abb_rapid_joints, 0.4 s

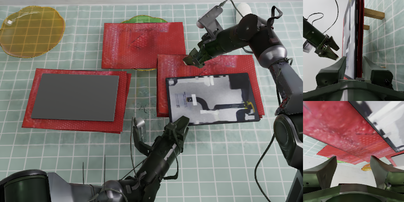R joints 10 118 -102 33 58 -52, 480 -109 153, 31 51 -80, -77 63 11, 70. L joints -74 103 -42 -52 -53 -75, 260 -69 133, 82 -52 -24, -29 -3 -96, 31. Camera -8 1 813, 45 2 -89, 1 -100 -2
T_ROB_R: MoveAbsJ [10.2,118.4,-102.2,33.3,57.6,-51.8], vmax, fine, tool0;
T_ROB_R: g_MoveTo 69.8;
T_ROB_L: MoveAbsJ [-74.1,103.2,-42.4,-52.3,-53.1,-74.7], vmax, fine, tool0;
T_ROB_L: g_MoveTo 31.1;

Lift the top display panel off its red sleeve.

T_ROB_R: g_MoveTo 70.1;
T_ROB_L: MoveAbsJ [-72.0,104.4,-44.5,-50.2,-51.2,-74.9], vmax, fine, tool0;
T_ROB_L: g_MoveTo 30.9;
